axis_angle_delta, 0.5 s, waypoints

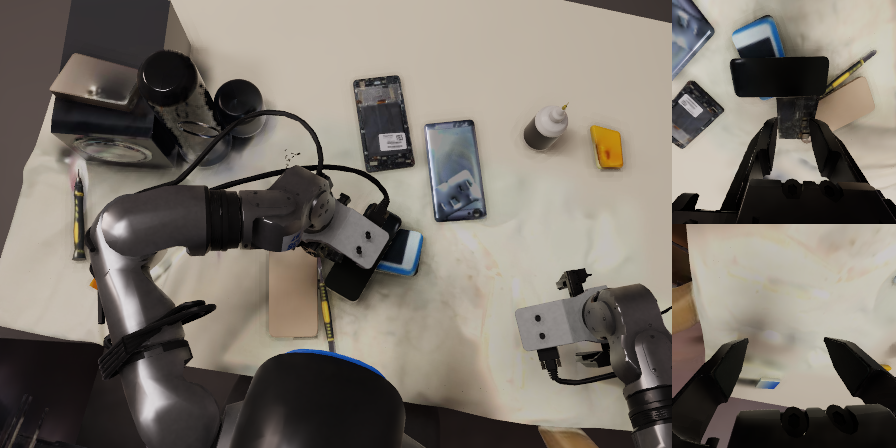R 215 -271 83, 0 0 -100, 91 41 0, 81. L 247 54 80, -8 -18 -98, -95 31 2, 33. Camera 102 9 965, 18 4 -98, 23 -97 0

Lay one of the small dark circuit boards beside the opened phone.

right position: 0.0 0.0 0.0; rotation: 0.91 0.35 -0.25 0.1; gripper: 8.2
left position: 8.8 2.1 -0.8; rotation: 0.90 -0.26 0.35 17.8; gripper: 0.0
